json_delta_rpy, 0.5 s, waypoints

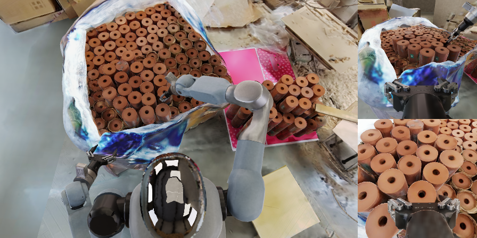R 620 33 508, 33 37 -87, 75 -67 0, 97. L 301 335 570, 79 -22 -58, -25 -97 2, 104. Camera 13 -11 1653, 36 -2 -93, -6 -100 0

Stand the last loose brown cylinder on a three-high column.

{"right": {"position": {"x": 3.3, "y": 4.4, "z": -11.0}, "rotation": {"roll": -0.1, "pitch": 0.1, "yaw": 0.3}, "grip": 0.91}}
